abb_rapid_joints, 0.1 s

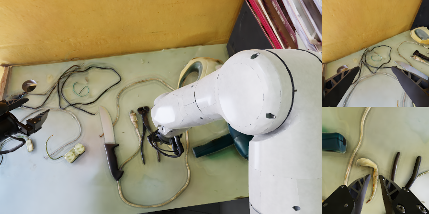R joints -150 99 114 -103 -5 -19 15, 332 -29 26, 0 -1 -100, -42 91 -1, 25. L joints 122 -58 -135 -115 -17 36 -53, 360 409 150, 78 -30 -55, -37 -93 -3, 82. Camera 112 -20 799, 40 4 -91, 9 -100 0
T_ROB_R: MoveAbsJ [-150.2,98.6,114.2,-102.9,-5.4,-18.7,15.3], vmax, fine, tool0;
T_ROB_R: g_MoveTo 25.0;
T_ROB_L: MoveAbsJ [121.6,-57.7,-135.5,-114.5,-16.8,35.8,-53.4], vmax, fine, tool0;
T_ROB_L: g_MoveTo 82.4;

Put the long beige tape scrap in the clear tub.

T_ROB_R: MoveAbsJ [-152.8,98.2,114.2,-101.6,-6.2,-17.9,15.8], vmax, fine, tool0;
T_ROB_R: g_MoveTo 26.1;
